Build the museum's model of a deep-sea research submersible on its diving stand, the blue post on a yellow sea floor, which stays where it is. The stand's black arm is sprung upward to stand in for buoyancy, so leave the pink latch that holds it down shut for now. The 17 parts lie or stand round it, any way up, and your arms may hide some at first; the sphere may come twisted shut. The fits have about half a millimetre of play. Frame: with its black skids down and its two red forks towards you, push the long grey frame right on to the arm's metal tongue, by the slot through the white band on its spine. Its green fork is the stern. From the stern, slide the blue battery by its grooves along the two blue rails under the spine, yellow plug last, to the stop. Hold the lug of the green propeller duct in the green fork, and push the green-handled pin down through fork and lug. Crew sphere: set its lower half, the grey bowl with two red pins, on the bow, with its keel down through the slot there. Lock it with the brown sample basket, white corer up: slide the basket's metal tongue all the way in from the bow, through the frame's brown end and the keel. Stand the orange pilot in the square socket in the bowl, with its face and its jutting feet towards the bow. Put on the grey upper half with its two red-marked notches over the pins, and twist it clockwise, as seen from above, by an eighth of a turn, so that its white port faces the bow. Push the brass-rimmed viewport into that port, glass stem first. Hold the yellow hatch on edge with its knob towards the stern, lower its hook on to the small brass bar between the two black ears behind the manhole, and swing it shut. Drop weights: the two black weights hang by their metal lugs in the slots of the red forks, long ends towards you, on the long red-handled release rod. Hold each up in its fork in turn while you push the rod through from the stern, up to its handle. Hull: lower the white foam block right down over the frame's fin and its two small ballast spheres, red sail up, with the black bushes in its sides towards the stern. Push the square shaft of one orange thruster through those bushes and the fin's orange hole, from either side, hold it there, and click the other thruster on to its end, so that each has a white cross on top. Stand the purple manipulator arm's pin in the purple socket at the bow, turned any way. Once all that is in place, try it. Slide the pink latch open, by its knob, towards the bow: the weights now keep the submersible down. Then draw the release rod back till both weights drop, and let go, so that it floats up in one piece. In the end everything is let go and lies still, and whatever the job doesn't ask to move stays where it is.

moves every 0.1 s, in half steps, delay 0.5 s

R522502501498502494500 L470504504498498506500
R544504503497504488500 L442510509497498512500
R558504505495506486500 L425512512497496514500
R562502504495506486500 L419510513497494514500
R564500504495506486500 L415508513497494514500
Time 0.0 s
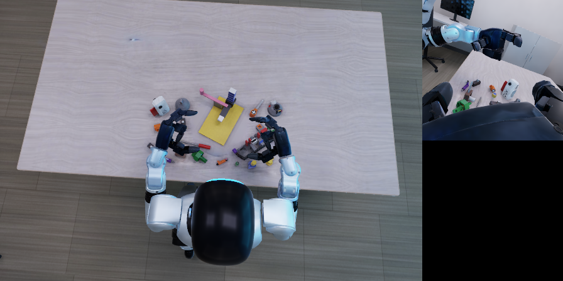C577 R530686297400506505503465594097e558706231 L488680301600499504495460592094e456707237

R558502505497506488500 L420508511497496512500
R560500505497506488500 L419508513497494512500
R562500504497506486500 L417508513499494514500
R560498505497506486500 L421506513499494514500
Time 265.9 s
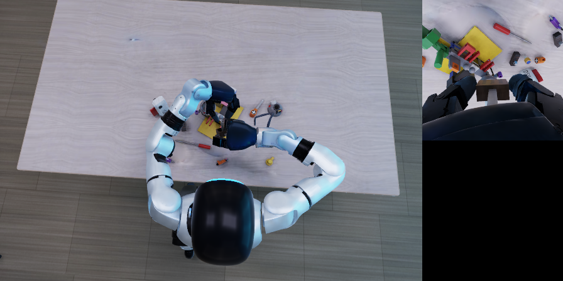C577 R511699303468589533407478469038e579668271 L511691316503581441592521533023e463677290

L506492504
L506492504
L506492504
L506492504
L506492504
L506492504
L506492502
L506492502
L506492502
L506492502
L504492502
L506492502
L504492502
L504492502
L504494502
L504494502
L504494502
L506500496
L508506492
L507506490
L504508492
L502510492
L502512492
L502510494
L502508494
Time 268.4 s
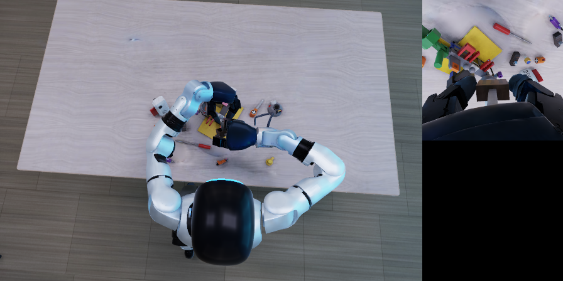C577 R511699303468589533407478469038e579668271 L512692315503581442592520533023e463677289

L500506496
hold
hold
hold
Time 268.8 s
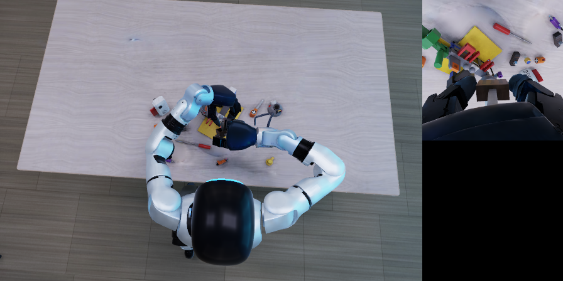C577 R511699303468589533407478469038e579668271 L512694313503581442592520533023e462679289

hold
L500498502500500500474
L500498502500502500474
L500498502500500500483
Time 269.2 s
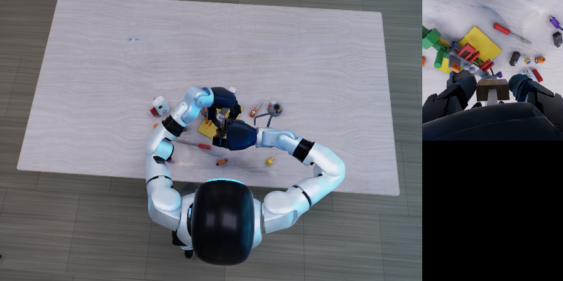C577 R511699303468589533407478469038e579668271 L512695312503581442592520533023e462680288

L502498502500500500490
L502498502500500500490
L502498500500500500490
R500500500500500500514
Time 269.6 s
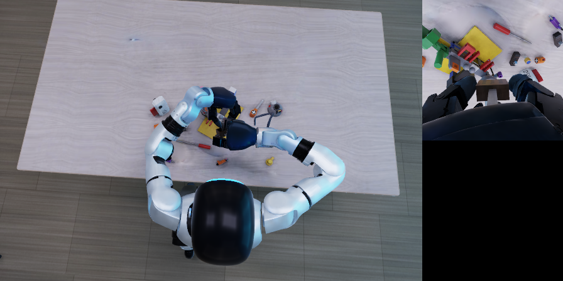C577 R511699303468589533407478469038e579668271 L512695312503582442592520533014e462680288

R500500500500500500514
R504490496500500500513
R508478492500500500508
R513462485500500500506
R517450483500500500506
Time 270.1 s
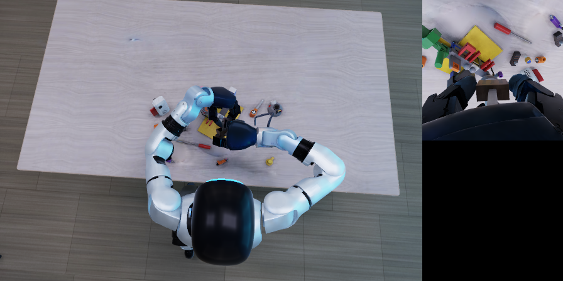C577 R511699303468589533407479469038e580668271 L512695312503582442592520533013e462680288

R511462487500500500505
R504482492500500500505
R500496498500500500505
R502498502502502500505
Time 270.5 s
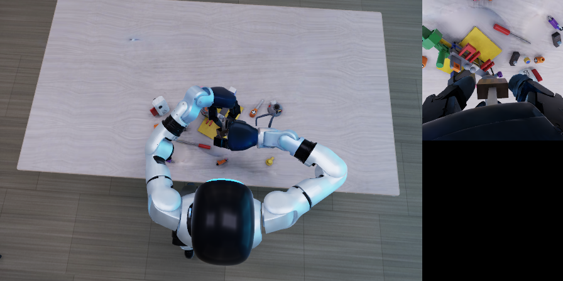C577 R513696301468589533407478469042e581666270 L512695312503582442592520533013e462680288

R502498504502502500505
R502500504500502500505
R502500504500502500505
R502500504
